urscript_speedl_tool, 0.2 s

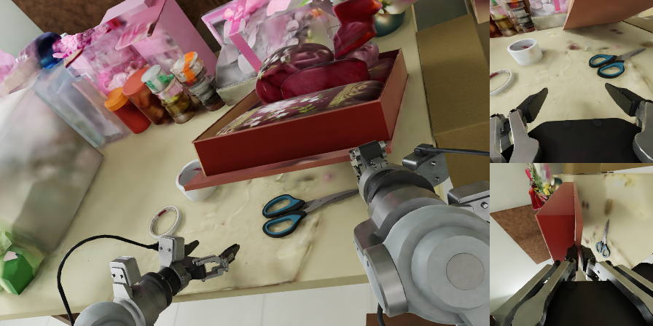R -99 487 460, -29 41 86, -13 88 -46, 9. L -439 663 523, 31 58 76, 92 0 -38, 100. Camera 705, -36 63 69, 87 50 0

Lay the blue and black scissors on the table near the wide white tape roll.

speedl(in_tool([0.000, 0.000, 0.000, 0.00, 0.00, 0.00]), a=5) # right
rq_move(255) # right
speedl(in_tool([-0.002, 0.148, 0.008, -0.10, 0.00, 0.09]), a=5) # left
rq_move(0) # left
